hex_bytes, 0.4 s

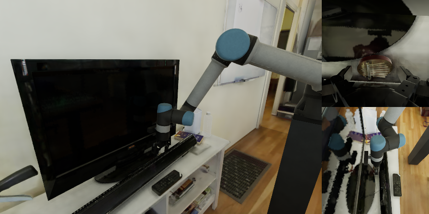R 0 531 784, -7 100 -3, 65 6 76, 85. Camera 868, 0 29 96, 100 0 0

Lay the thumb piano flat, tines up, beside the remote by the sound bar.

7FE804834800800800000
